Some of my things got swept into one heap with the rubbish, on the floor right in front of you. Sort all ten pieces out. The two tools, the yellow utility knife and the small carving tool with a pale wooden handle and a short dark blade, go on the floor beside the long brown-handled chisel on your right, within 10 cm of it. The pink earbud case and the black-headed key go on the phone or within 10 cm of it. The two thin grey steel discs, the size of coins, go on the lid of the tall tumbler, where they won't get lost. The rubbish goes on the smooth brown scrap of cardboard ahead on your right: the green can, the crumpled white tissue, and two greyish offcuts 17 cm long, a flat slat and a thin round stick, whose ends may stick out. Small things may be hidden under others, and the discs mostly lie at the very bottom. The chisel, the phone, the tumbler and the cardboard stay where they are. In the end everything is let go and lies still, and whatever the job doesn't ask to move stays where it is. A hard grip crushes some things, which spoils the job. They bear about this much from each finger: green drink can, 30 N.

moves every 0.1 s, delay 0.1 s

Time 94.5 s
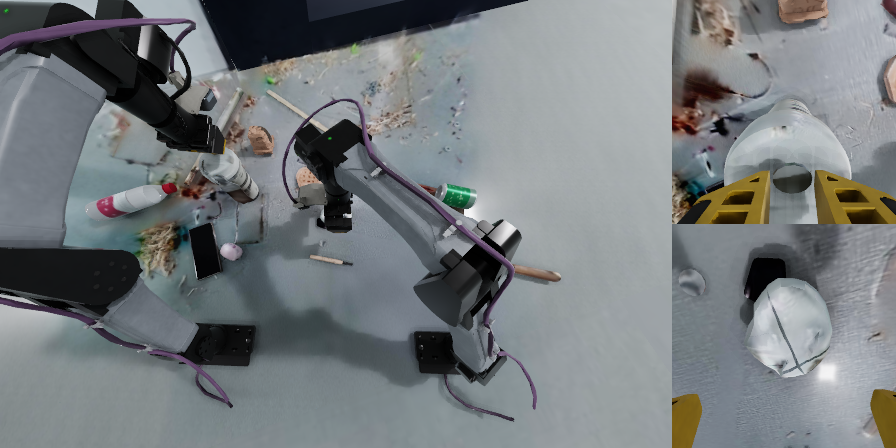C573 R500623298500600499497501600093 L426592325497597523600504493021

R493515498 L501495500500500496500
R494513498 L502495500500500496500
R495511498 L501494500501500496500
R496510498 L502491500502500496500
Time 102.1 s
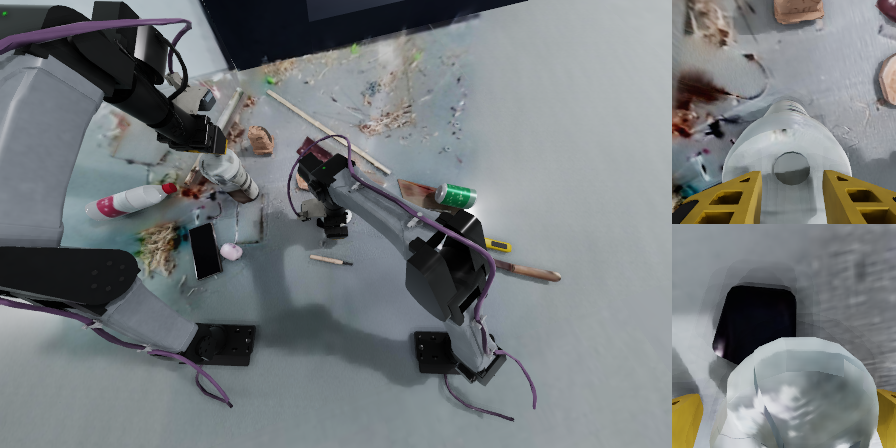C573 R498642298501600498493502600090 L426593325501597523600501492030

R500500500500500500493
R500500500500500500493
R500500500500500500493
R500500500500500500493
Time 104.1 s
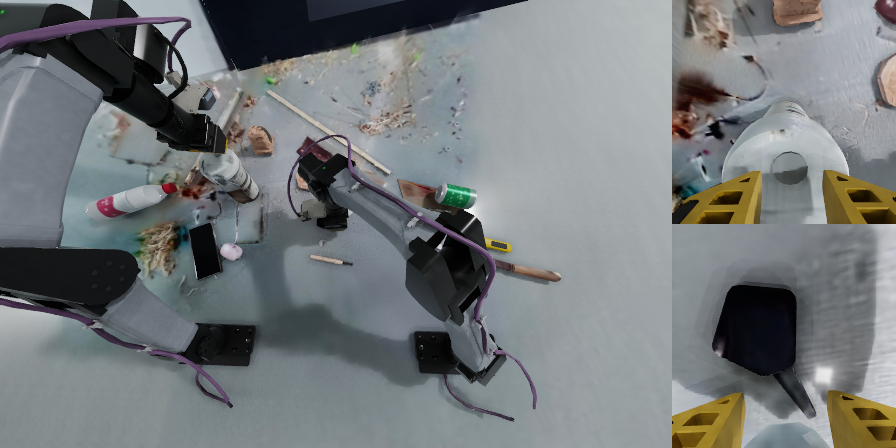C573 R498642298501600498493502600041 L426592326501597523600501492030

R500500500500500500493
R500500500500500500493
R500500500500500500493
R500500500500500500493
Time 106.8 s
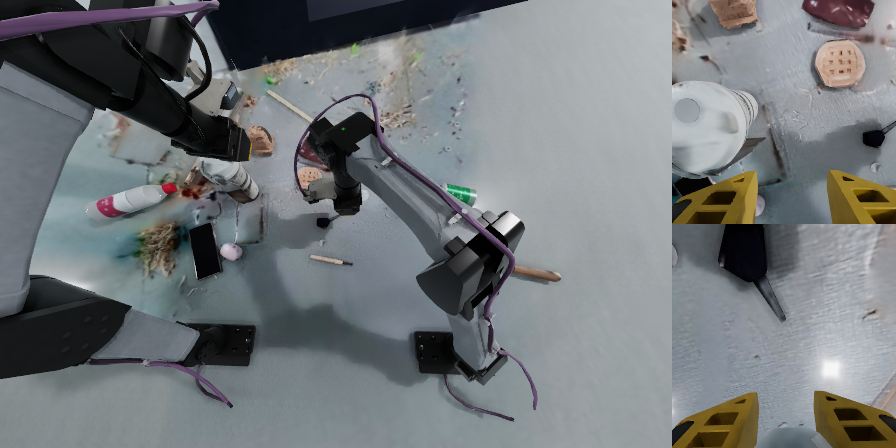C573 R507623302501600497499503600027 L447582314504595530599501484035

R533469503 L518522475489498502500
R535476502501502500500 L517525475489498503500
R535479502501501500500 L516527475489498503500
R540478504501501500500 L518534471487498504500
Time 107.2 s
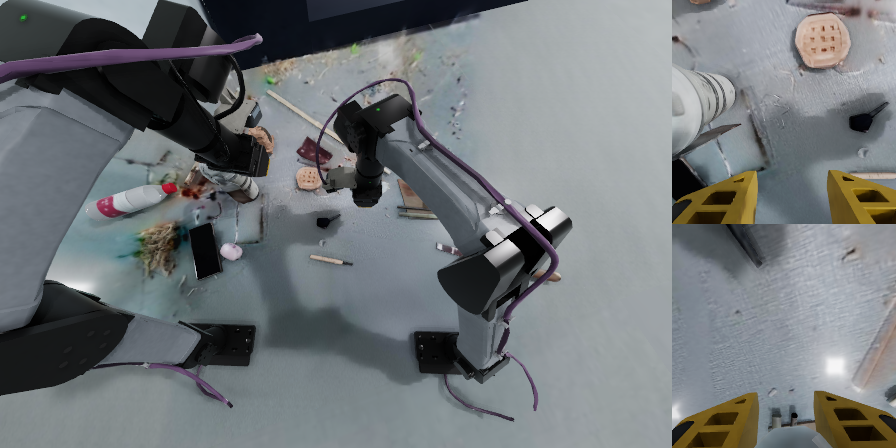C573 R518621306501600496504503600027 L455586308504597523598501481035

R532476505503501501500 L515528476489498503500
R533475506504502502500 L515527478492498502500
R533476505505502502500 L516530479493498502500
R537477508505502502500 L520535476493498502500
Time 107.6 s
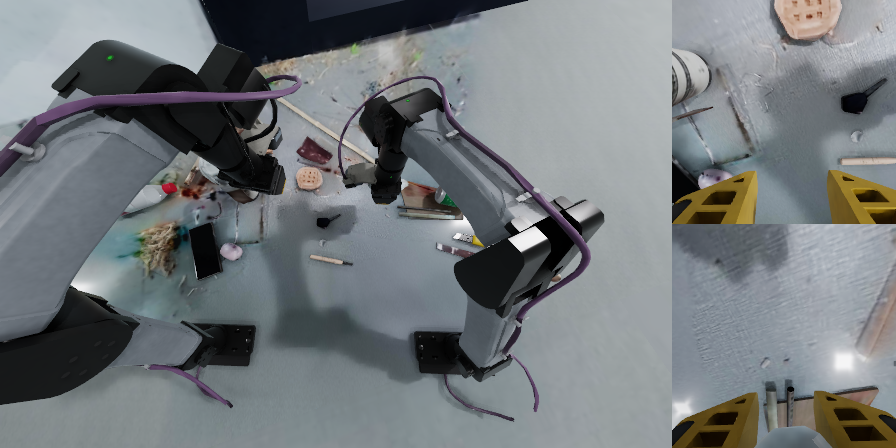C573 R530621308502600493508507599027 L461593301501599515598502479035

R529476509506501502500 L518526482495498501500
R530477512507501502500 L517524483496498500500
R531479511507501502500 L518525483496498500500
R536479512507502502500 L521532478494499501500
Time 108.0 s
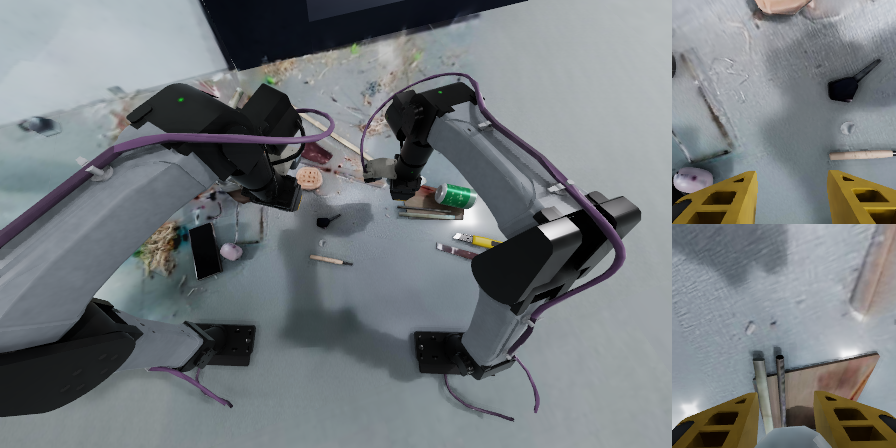C573 R541621311502600492512507599027 L468601295500599511597502476035

R529478510507501502500 L518527481495499501500
R529483511507501502500 L518529481495498500500
R528488510506501501500 L518533481494498500500
R532493511506502501500 L521538477492498501500
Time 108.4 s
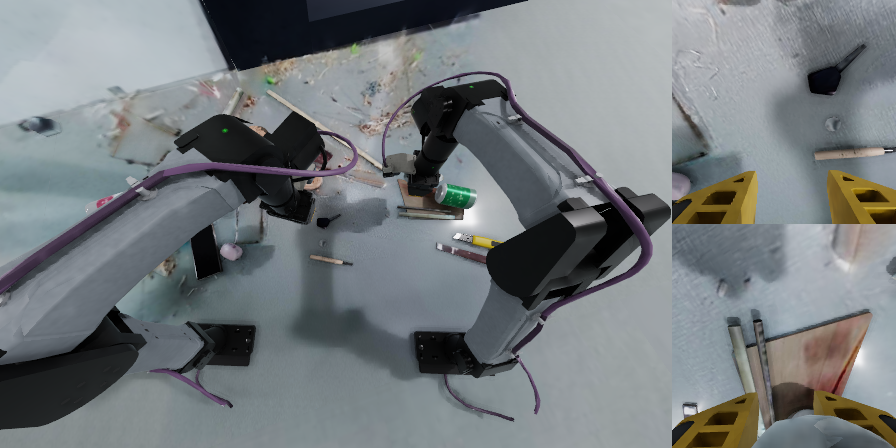C573 R553622314501600493516507598027 L475606290500600510596502473035

R525490510506501501500 L518531480493498501500
R518503508506501501500 L518537480492498501500
R508513506506500501500 L516545480490498502500
R503519505505500500500 L516550478489498503500
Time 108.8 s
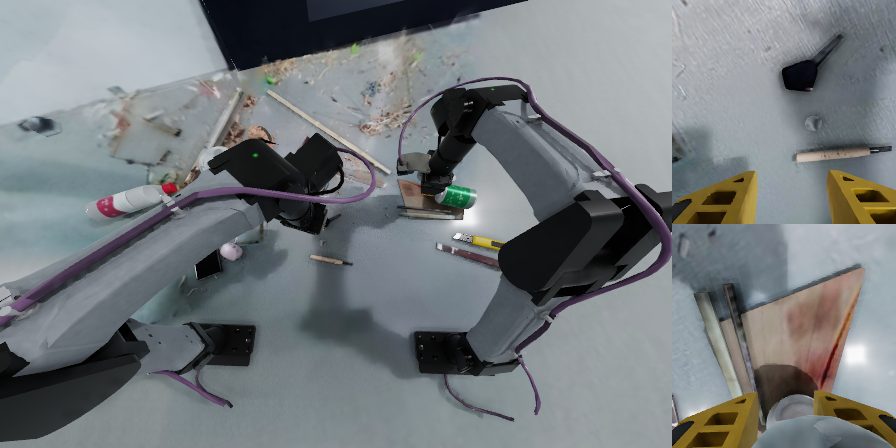C573 R562627316500600493519507598027 L482611286502599510596501470035

R501511509507500501500 L515548479489498503500
R500505513508500501500 L509545482490498503500
R500504510507500501500 L503542486491497502500
R500503508506500500500 L499541488492496503500
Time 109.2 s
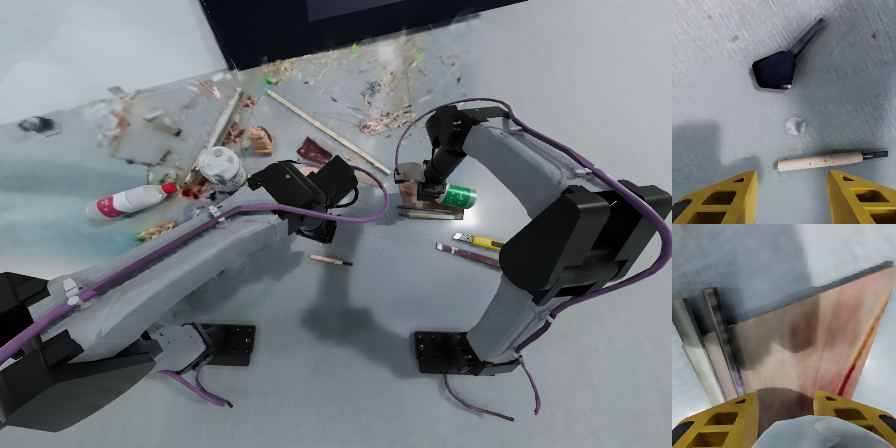C573 R562634315500600494519506598027 L487618283501600508595501468035

R499502506505499500500 L498539488491496503500
R499499506504499500500 L499537488491497503500
R499498506504499500500 L498536488491497503500
R499499504503500500500 L497535487491498503500
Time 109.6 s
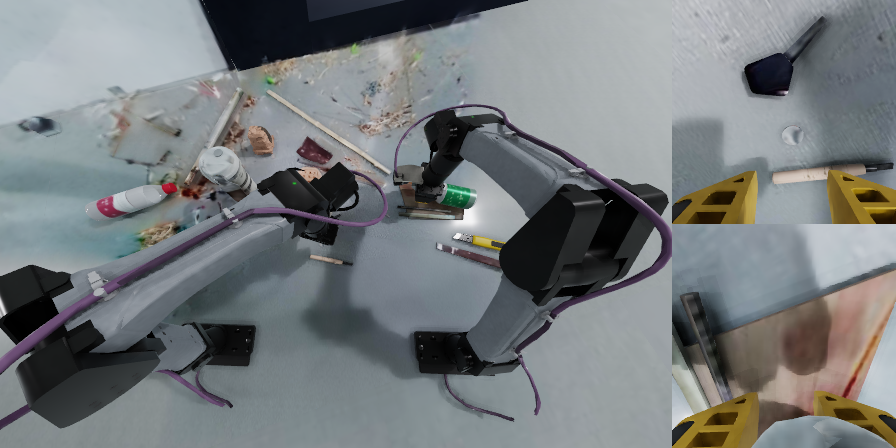C573 R563637316500600496519504598027 L488622283502600508595501469035

R499501503 L497535486491498504500
R499501502 L496535485491498504500
R499500503 L496532485491498504500
R499499502 L494529486491497504500
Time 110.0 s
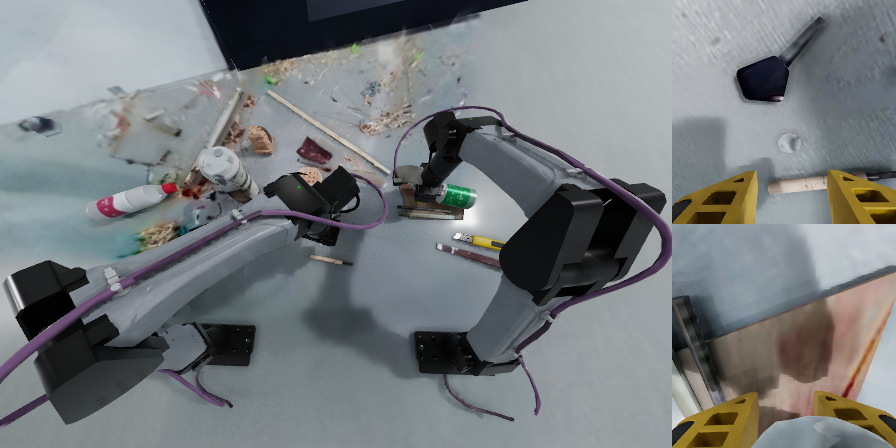C573 R563638317500600497519503598027 L489625283502600508595500469035

R500498502 L494527487491497504500
R500498501 L494526487491497504500
R500498501 L493526486491497504500
R499498501 L493526486491497504500
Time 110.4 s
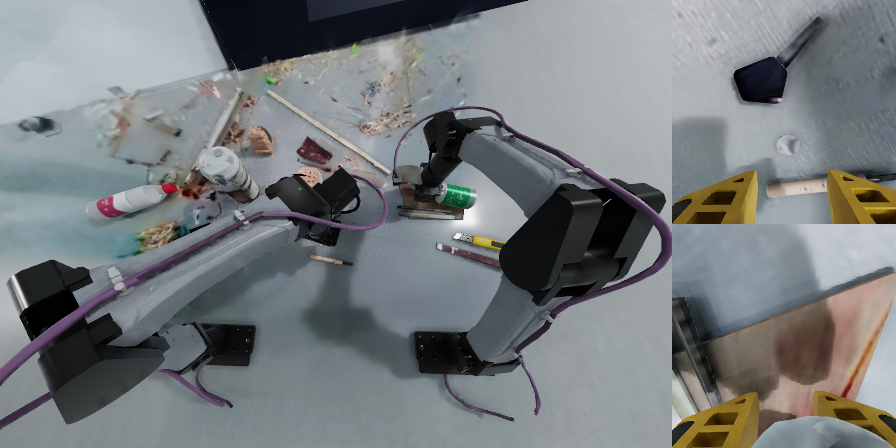C573 R562639317500600498519502598027 L489626283503600509595500469035

R500498501 L493526486490497504500
R500497501 L493526486490497504500
R500498501 L493526486490497504500
R500498501 L493526486490497504500
R500498501 L492526486491497504500
R500498501 L493526486491497504500
R500498501 L493522488492498504500
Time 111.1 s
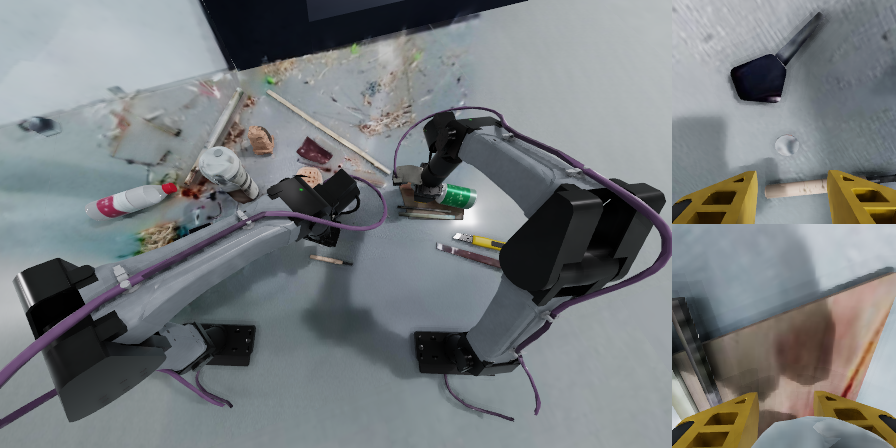C573 R562639317500600498519502598027 L489627282502600507595500470035

R500498501 L495517490493498503500
R500498500 L495515491494498503500
R499498500 L495515491494498503500
R500498500 L495515491494498503500
R500498500 L495515491494498503500
R500497500 L495514491494499503500
R500497500 L496514492494499503500
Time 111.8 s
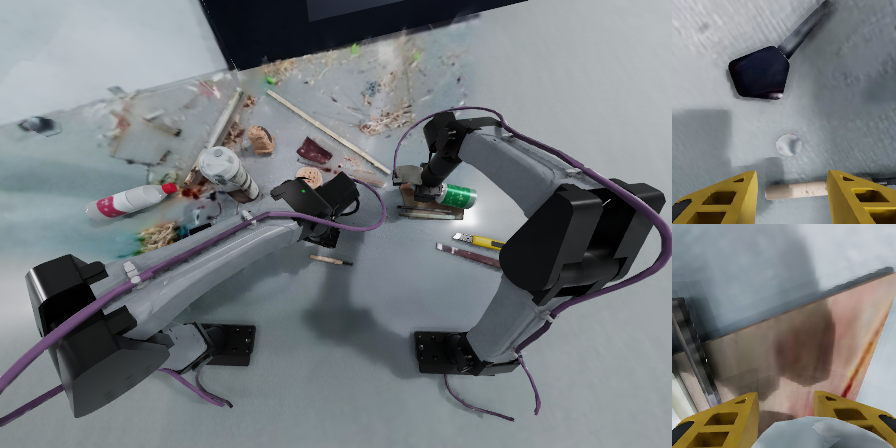C573 R562639317500600498519502598027 L488629281501600505595500470035

R500497500 L496513492495499502500
R500497500 L496510493496499502500
R500498500 L496509494496499501500
R500498500 L496509494496499502500
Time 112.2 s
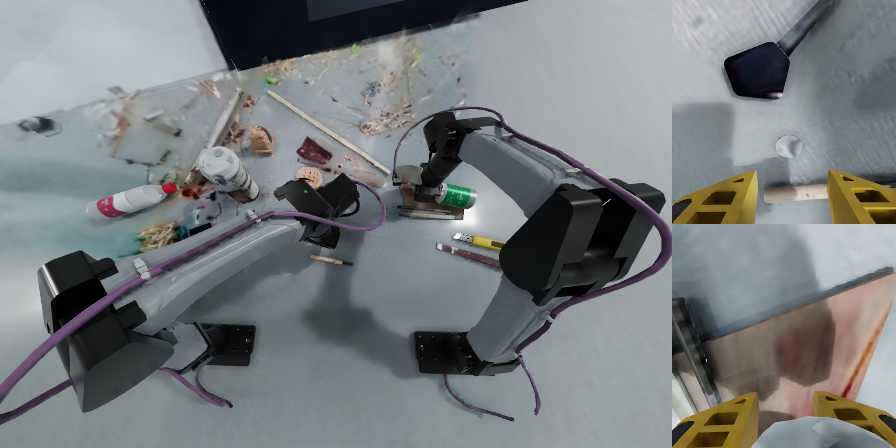C573 R562639317500600498519502598027 L488630281501600504595501470035

R500497500 L496509494496499502500
R500498504507500499500 L497515493497499502500
R500497507512500498500 L497521493497499502500
R500494509515500497500 L497524492496499502500
R499487515519500497500 L498523493497499502500
R500487517519500496500 L498521494497499501500
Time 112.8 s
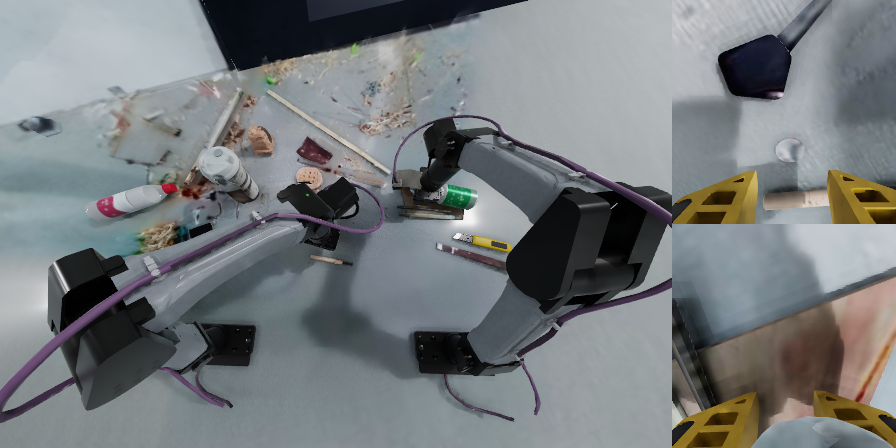C573 R563641316500600503519497598027 L488633280500600503596501470035

R499487518519500496500 L498519495497499501500
R499488520519501496500 L498519495497499501500
R499488519516501497500 L498517495497499501500
R499489518513501497524 L497517494497499501500
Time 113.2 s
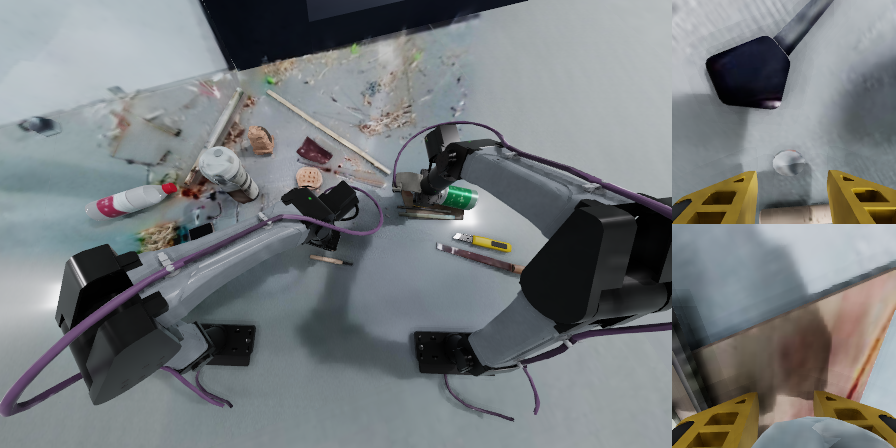C573 R563641316502599513518486597027 L488636280500600504596501470035

R499489517510501498524 L497517494497499501500
R498490513508501499514 L497516494496499502500
R497492507505501500500 L496514494496499502500
R497492506505501499500 L497511494496499502500
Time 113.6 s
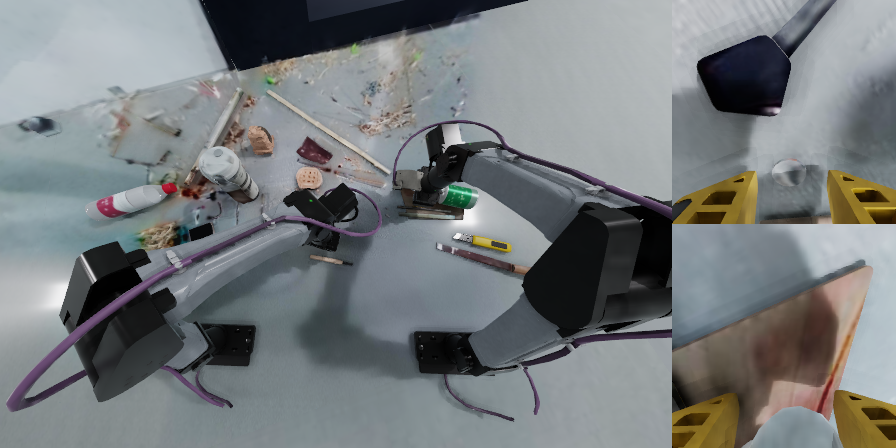C573 R564640319504598520518480596050 L488638280500600504596501471035

R497492506505501499500 L497508494497499501500
R497492506505501500500 L497508494497499501500
R497492506504501500500 L497508494497499501500
R497492506504501499500 L497508494497499501500
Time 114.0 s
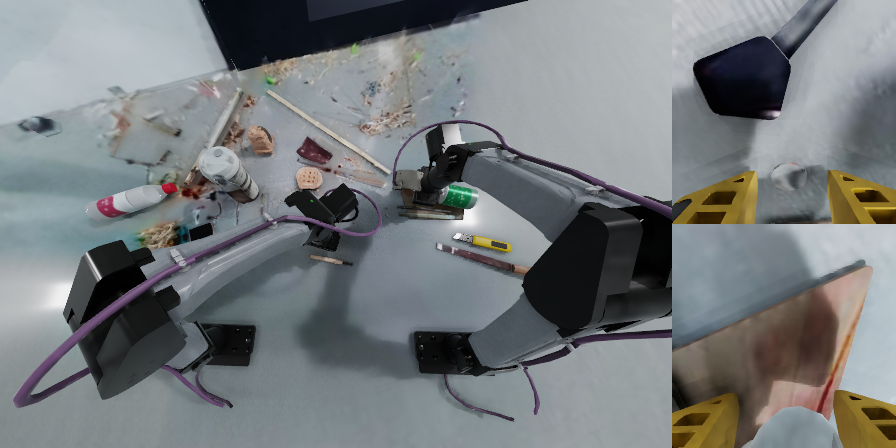C573 R564640319504598520518480596050 L488639280500600503596501471035

R497492506505501499500 L496508493497499501500
R497492506505501500500 L497507494497499501500
R497492506504501500500 L497506495497500501500
R497492506505501499500 L498505496
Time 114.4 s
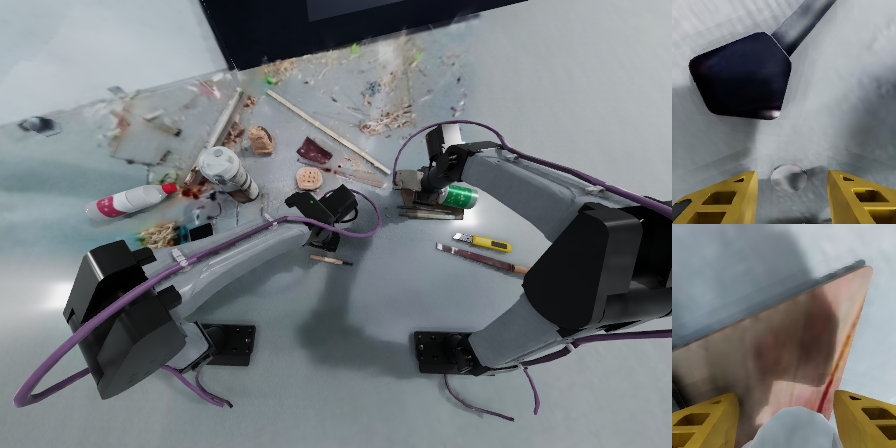C573 R564640319504598520518480596050 L488640280501600503596500471035

R497492506505501500500 L498506496
R497492506504501499500 L497505496
R497492506504501499500 L497505496
R497492506505501500500 L497505496
R497492506504501500500 L497505496
R497492506504501499500 L497505496
R497492506505501500500 L497505496
R497492506505501500500 L497505497
R497492506504501499500 L497504497
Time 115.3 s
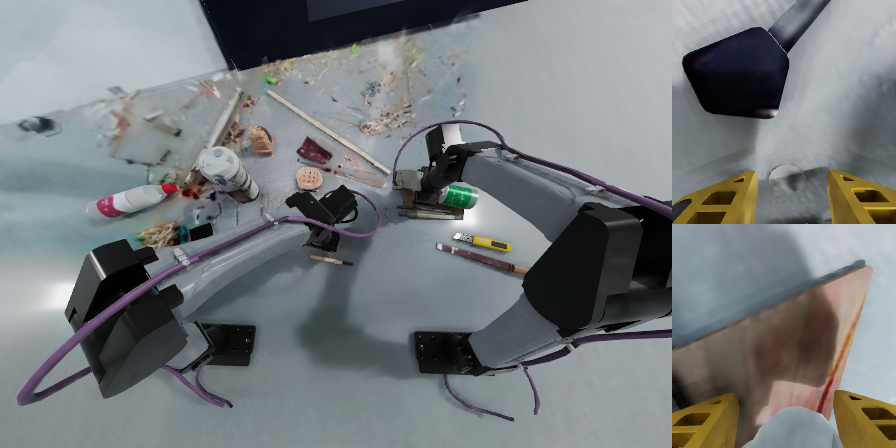C573 R564640319504598520518480596050 L488640279501600502596500471035

R497492506505501500500 L498502499
R497492506505501500500
R497492506504501499500
R497492506504501499500
R497492506505501500500
R497492506505501500500
R497492506504501500500
R497492506504501499500
R497492506505501499500 L500500499500500501495
R497492506505501500500 L500500499500500501495
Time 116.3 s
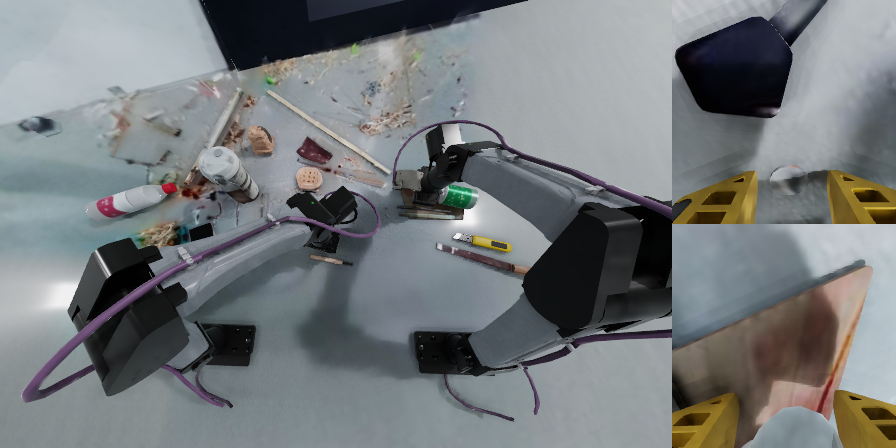C573 R564640319504598520518480596050 L488641279500600501596500471034

R497492506504501500500 L499500500500500501494
R497492506504501499500 L499500500500500500494
R497492506505501500500 L499500500500500500494
R497492506505501500500 L500500500500500501494
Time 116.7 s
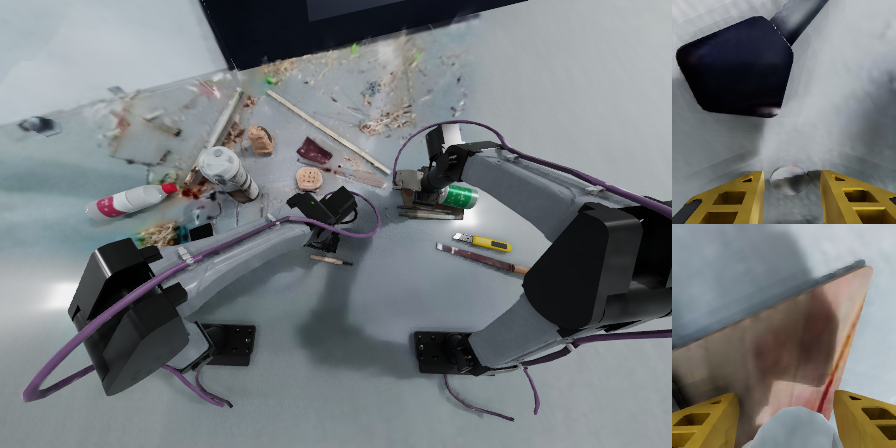C573 R564640319504598520518480596050 L488641279500600501596500471026

R497492506504501500500 L500500500500500500494
R497492506504501500500 L499500500500500500494
R497492506505501499500 L500500500500500500494
R497492506505501500500 L500500500500500500495
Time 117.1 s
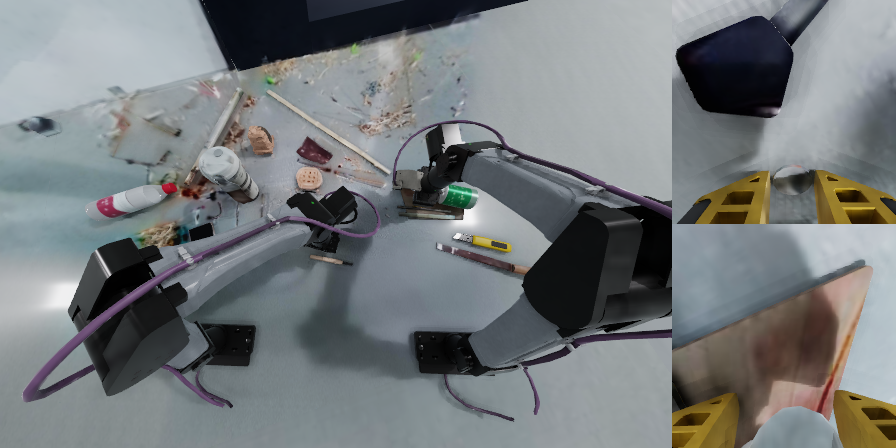C573 R564640319504598520518480596050 L488641279500600501596500471020

R497492506504501500500 L500500500500500500495
R497492506504501500500 L500500500500500500507
R497492506505501500500
R497492506505501499500
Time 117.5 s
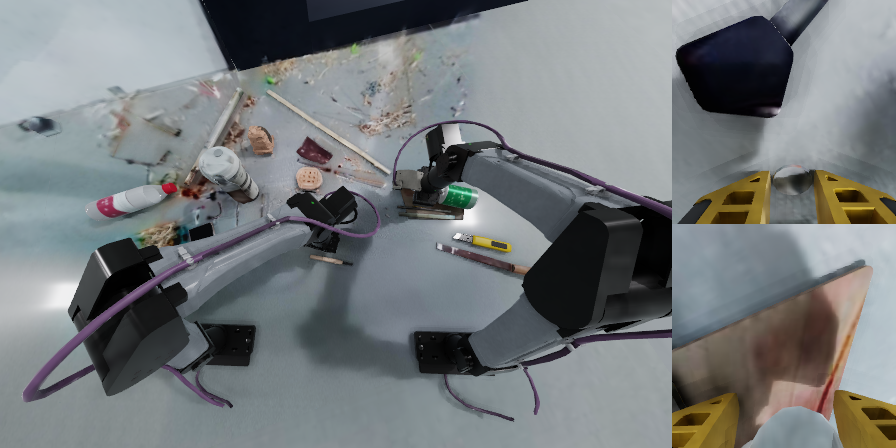C573 R564640319504598520518480596050 L488641279500600501596500471020

R497492506504501500500
R497492506504501500500
R497492506505501500500
R497492506505501499500
R497492506504501499500
R497492506504501500500
R497492506504501500500
R497492506504501500500
R497492506505501500500
R497492506505501499500
R497493506504501499500
R497492506504501500500
R497493506504501500500
R497493506504501500500
R497493506504501500500
R497493506504501500500
R497493506504501500500
R497493506504501500500
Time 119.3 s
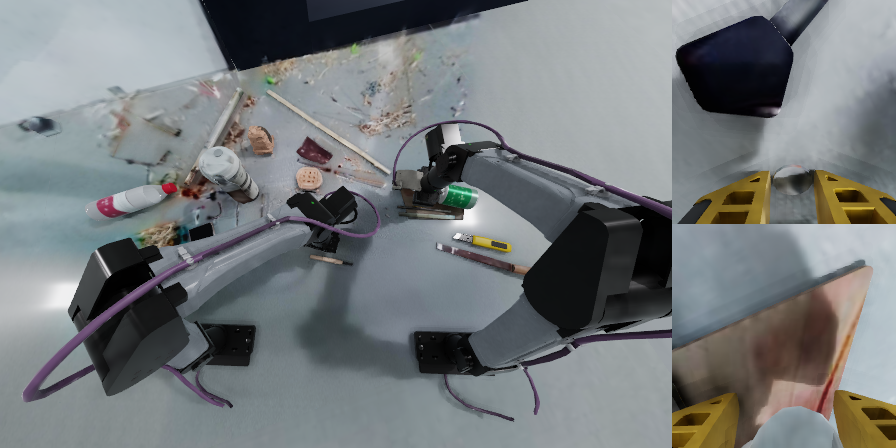C573 R564640319504598520518480596050 L488641279500600501596500471020

R497493506504501500500
R498493505504500501500
R499495501
R500495498
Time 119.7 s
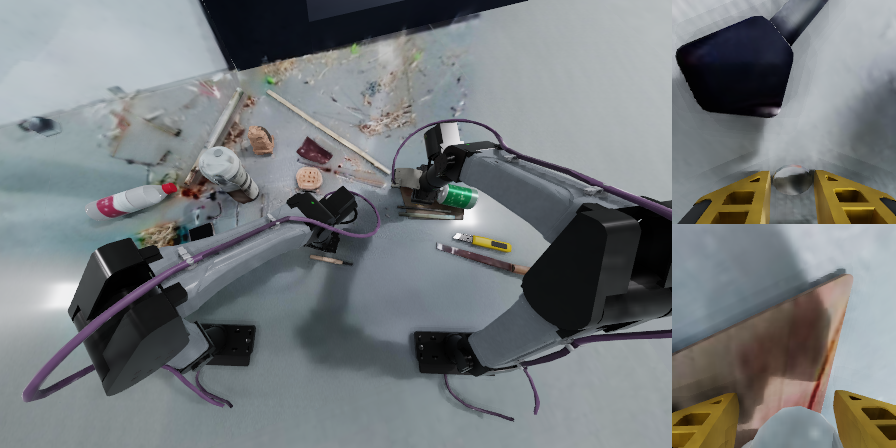C573 R563640321505597523518476595050 L488641279500600501596500471020

R500495498
R500495498
R500495498
R498495496495500501500 L500486500
R496495494490500502500 L500473500
R495495495488500502500 L496459502501499500500
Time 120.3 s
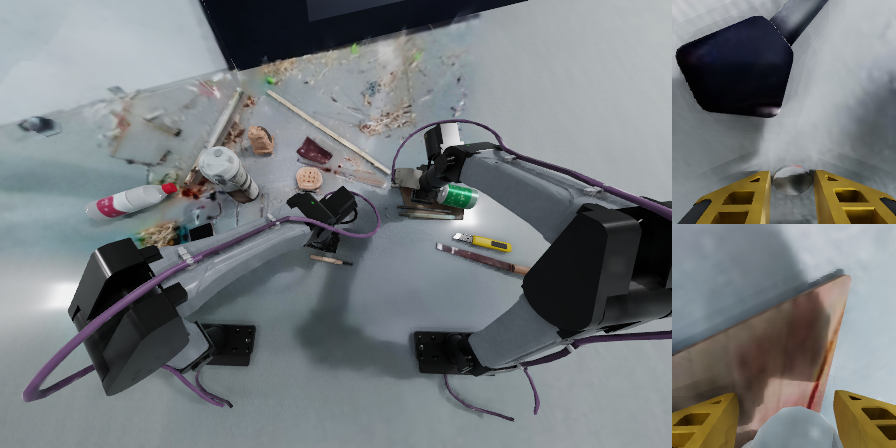C573 R563639322505597524518476595050 L488641279499600501596501471020

R495501493486500503500 L495446506
R495513485482500503500 L492437507503498499500
R495519480482499503500 L493444507504498498500
R496517481485499503540 L484445510505497498500
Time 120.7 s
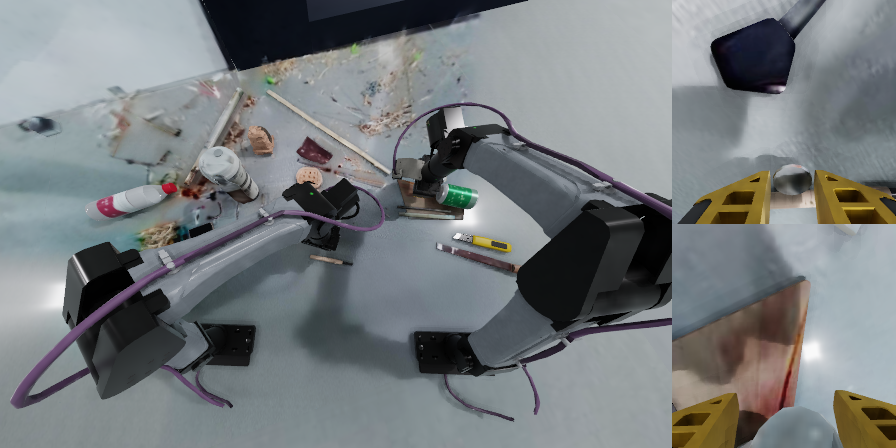C573 R562634324504598520519479596050 L487633279498600499596502472020

R496513484488500503540 L476448513505497499500
R496511488490500503522 L470445517506496499500
R496511490491500503500 L477450516507498498500
R496512491492499503500 L475450515507499498500
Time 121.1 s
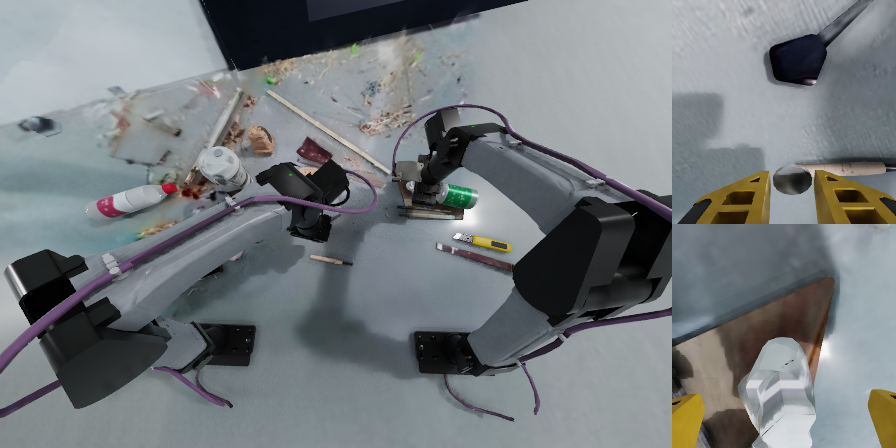C573 R562635322504599516519484597090 L482623283499600500597501477020

R496513491492499503500 L473451516507500499500
R496513491492499503500 L467448520508499499500
R496513491492499503500 L472453517508499499500
R496513491492499503500 L471452516509500499500
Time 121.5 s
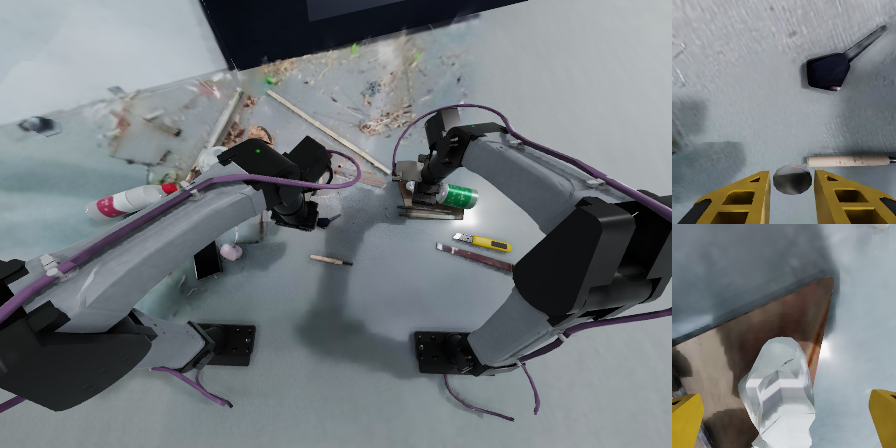C573 R562635322504599515519484597090 L475616288500600501598500480020

R497511492493499502500 L470451516509500500500
R498506494495500501500 L465448519509499500500
R499501497 L469452516509499500500
L468452514509500501500
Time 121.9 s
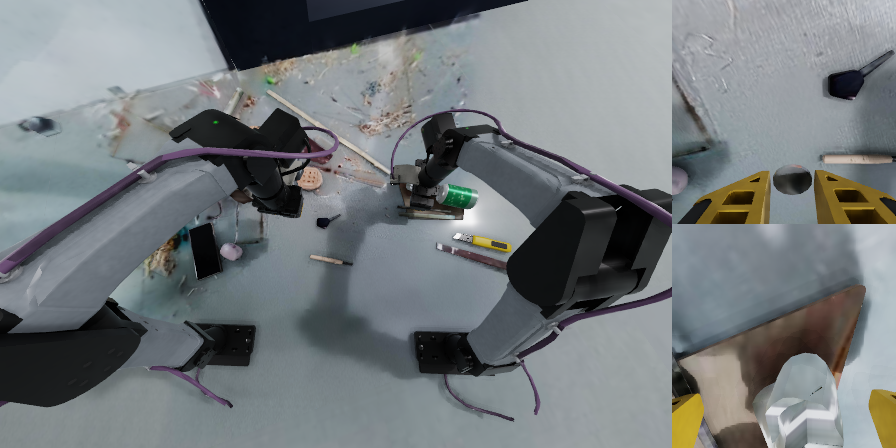C573 R561638320502600510519490598090 L468608294502600504599499484020

L467452513509500501500
L464448516510499501500
L468455513509499502500
R500490498 L467458512510500502500
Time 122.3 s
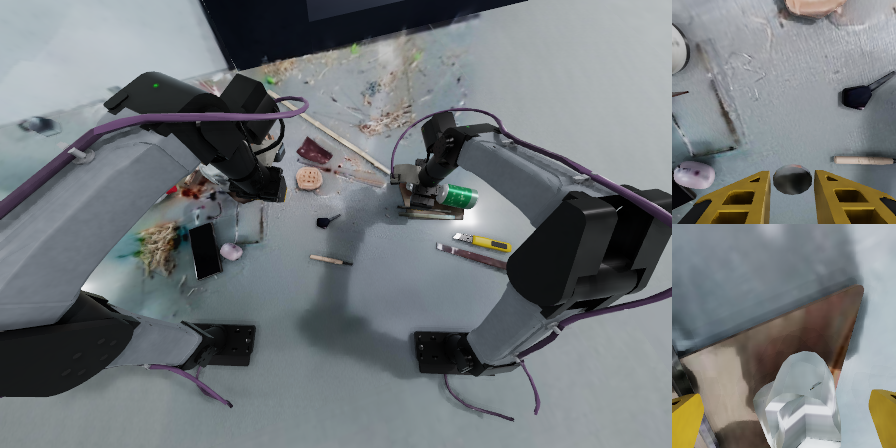C573 R561638320502600509519490598090 L460599300503600509599498487020

R500480497 L465461512510500501500
R500471497 L459459517512499501500
R499473497 L466461514512499500500
R494468491 L466465515512500501500
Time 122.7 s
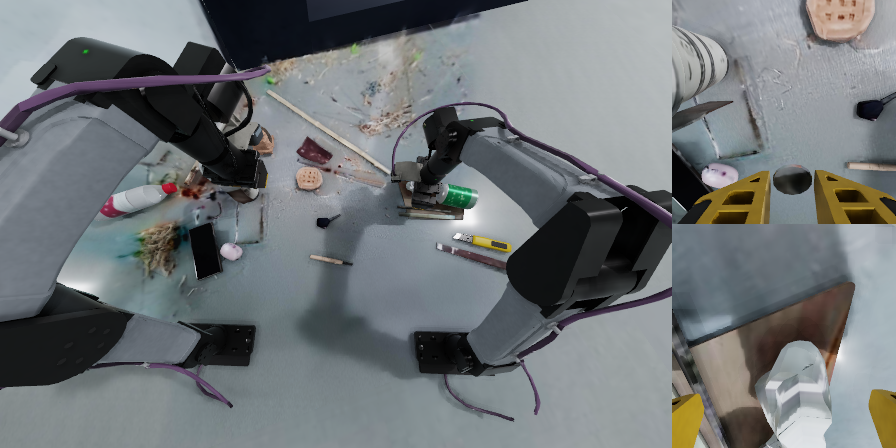C573 R561635320502600508519492598090 L451593305503599513600498491020

R489461486 L465468516511501501500
R485452483 L459467521511500501500
R487452488504500501500 L466471517510500501500
R482456484505500501495 L468482516507501502500
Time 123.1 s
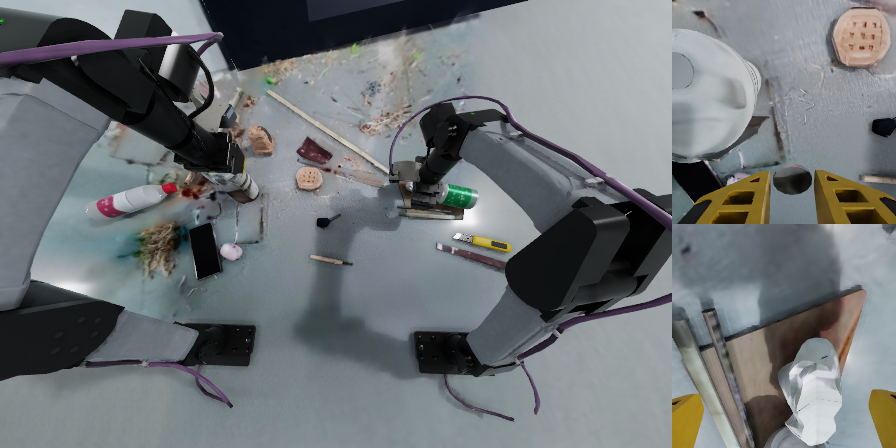C573 R558629316503600504518495598090 L440587311503598521600498494020

R476466478503501501495 L469493517504503502500
R469472470502501501493 L464496522503503502500
R476479474501501501493 L470495518503502502500
R478484472500502500493 L483500511501503501500
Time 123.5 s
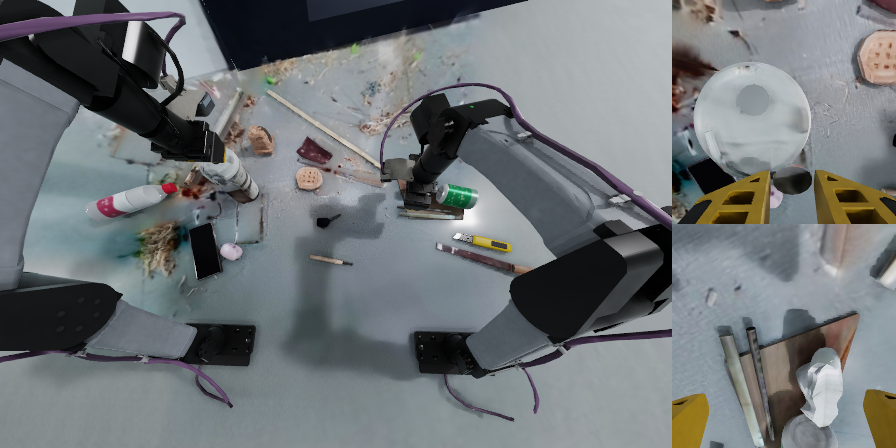C573 R549622312502600506517494598083 L430587317501597523600500495020

R478487472500503500493 L494504504499504501500
R473489467500503500493 L497509503498504501500
R478487473501502500493 L498507503498503500500
R478486474502502501493 L499502502
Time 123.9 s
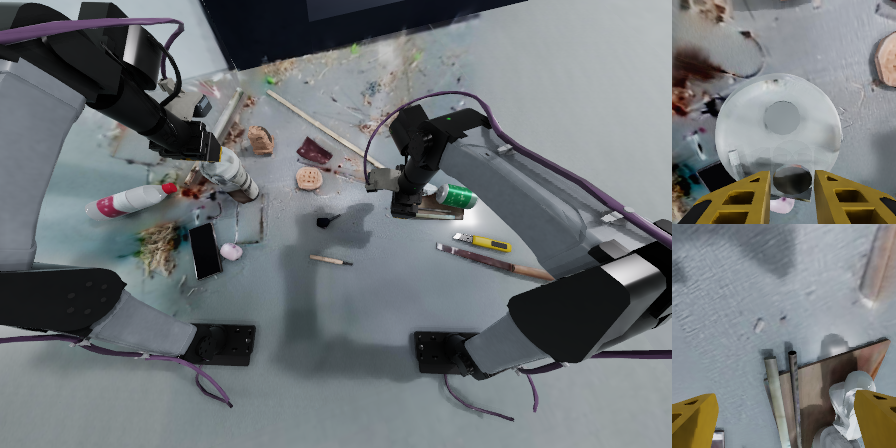C573 R540622304502600503517496599072 L427591318501598520600501494020

R478487473502503501493 L499498501
R474488469501503501493 L498495501
R478488475502502501493 L498494500
R478488475502502501493 L498494500
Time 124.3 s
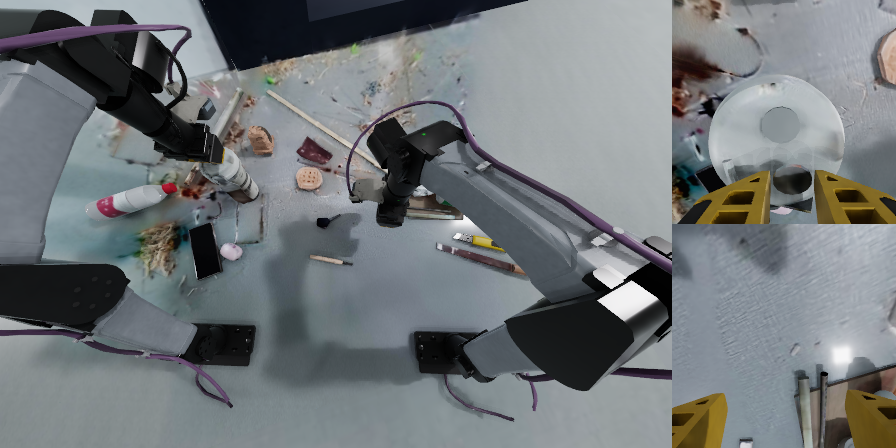C573 R531621297502600502517497599062 L427592319501598518600500493020

R478489473501503501493 L498494500
R474489470501503501493 L498494500
R480488474501503501493 L498494500
R480488473501503501493 L498494500
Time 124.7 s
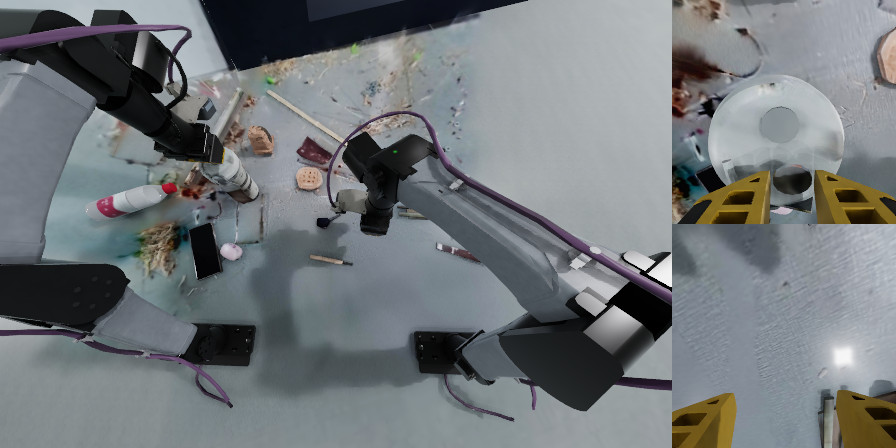C573 R521621290502600502516498599051 L427592319501598518600500493020

R480488473501503501493 L498494500
R475488470501503501493 L499494500
R480488475501502501493 L500494500
R479489476501503502493 L500494500
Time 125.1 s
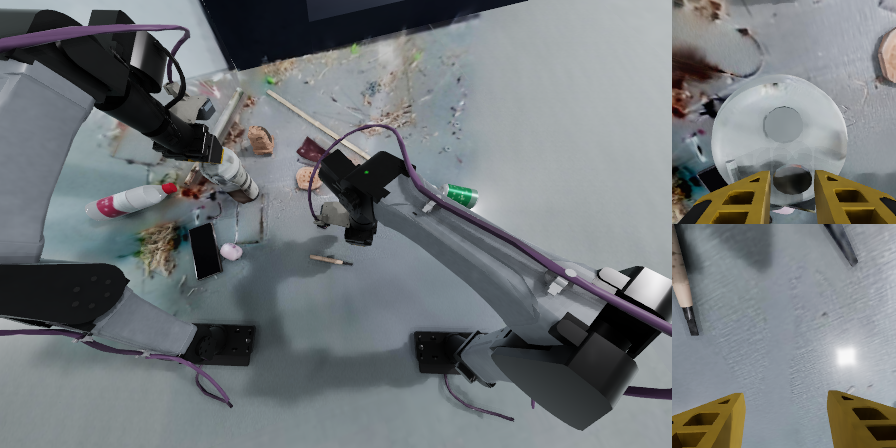C573 R512621282503600500516499599041 L426592319501598518600500492020

R477489478501504502493 L500494501
R471489476501503502493 L500494501
R476490480501502502494 L500494501
R476498479 L500495500
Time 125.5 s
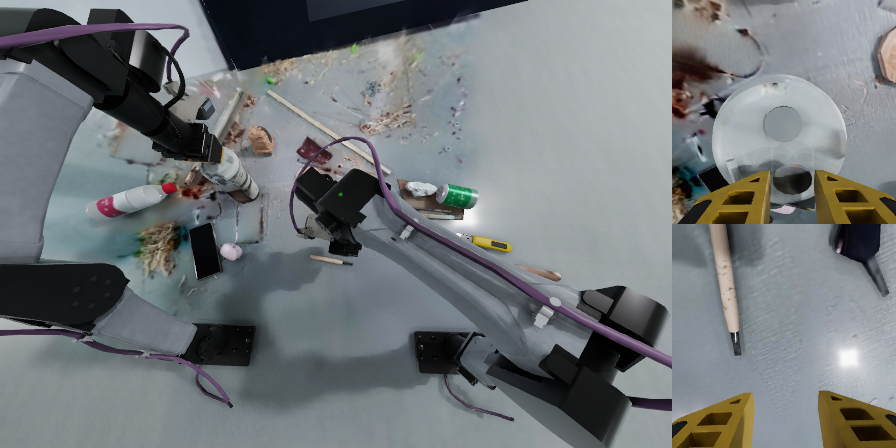C573 R504619275502600501517499599031 L426592319501598518600500492020

R478507480499503500500 L500495500
R476510480499503500500 L500496500
R477509482 L500496500
R484511490 L500495500
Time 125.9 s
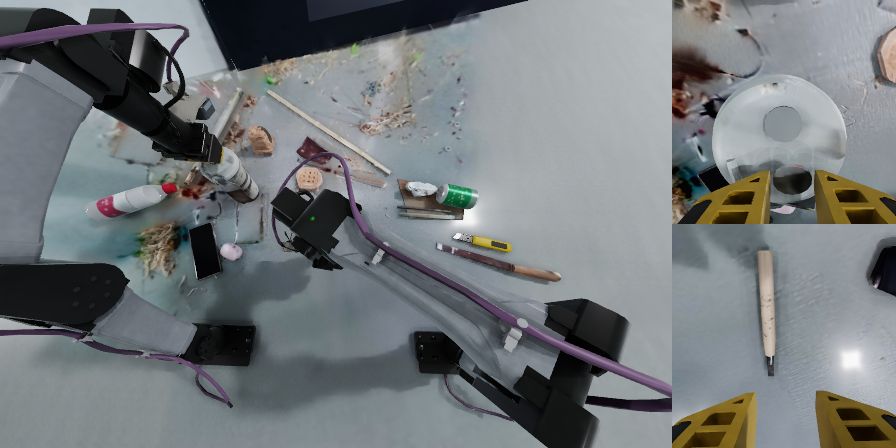C573 R496621267502600499517501599029 L426592319501598518600500492020

R490512498501503502500 L500496500
R493515503502503502500 L500496500
R495517503502502502500 L500496500
R497518502 L500496500
